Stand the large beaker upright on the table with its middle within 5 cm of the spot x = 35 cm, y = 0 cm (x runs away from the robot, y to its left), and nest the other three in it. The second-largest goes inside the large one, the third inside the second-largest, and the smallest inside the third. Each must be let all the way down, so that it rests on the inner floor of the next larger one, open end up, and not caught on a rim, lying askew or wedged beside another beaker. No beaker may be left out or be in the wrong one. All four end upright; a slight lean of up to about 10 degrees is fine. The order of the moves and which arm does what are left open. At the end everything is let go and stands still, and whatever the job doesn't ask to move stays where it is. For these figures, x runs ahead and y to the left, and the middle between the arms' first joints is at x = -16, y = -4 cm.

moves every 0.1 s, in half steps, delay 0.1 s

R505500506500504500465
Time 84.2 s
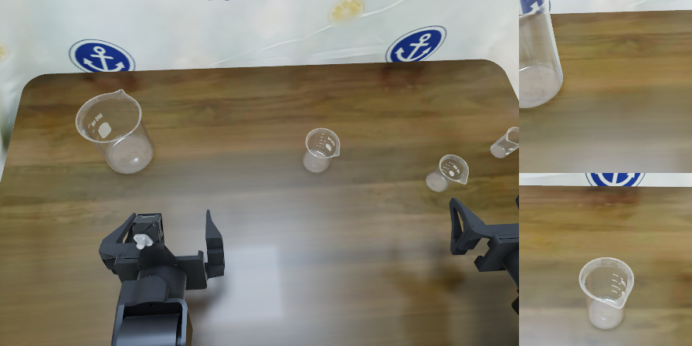C565 R589623299494538593600499506100e609632183 L474624290495539592600500506100e471633173

R513500513498510500465
R528502528496522502478
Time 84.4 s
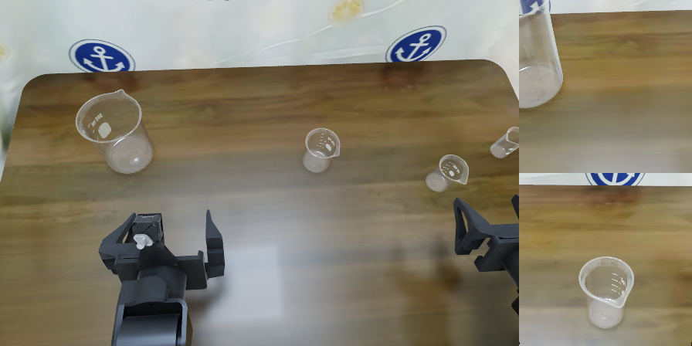C565 R590624299495538592600499505077e609632183 L474624290495539592600500506100e471633173

R538502545496532504500
R549508560494540505500
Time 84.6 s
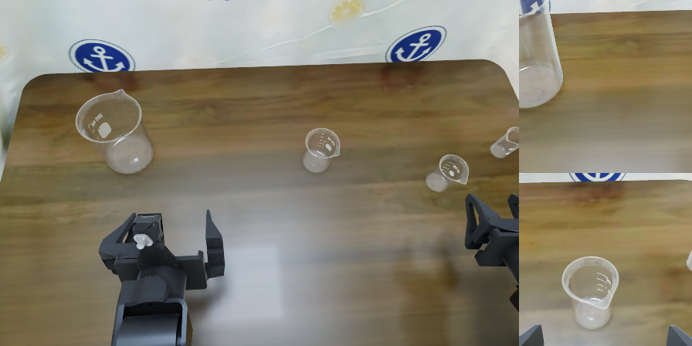C565 R593624301503540592600499497063e606633186 L474624290495539592600500506100e471633173

R553514563492544505500
R555520565492546505500
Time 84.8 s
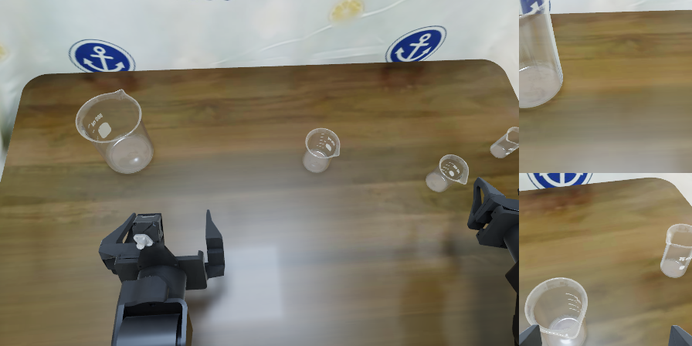C565 R598624306517542589598500482064e600634193 L474624290495539592600500506100e471633173

R551524564492544505500
R547530558490542505500e477484586
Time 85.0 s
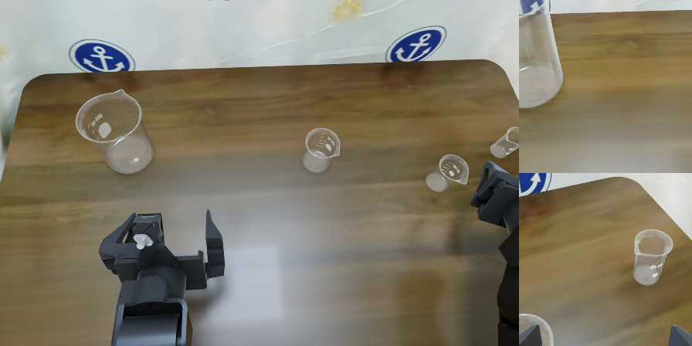C565 R604625312530544585594501466064e595633201 L474624290495539592600500506100e471633173

R544530554490538505500e491478586
R534526547490528499500
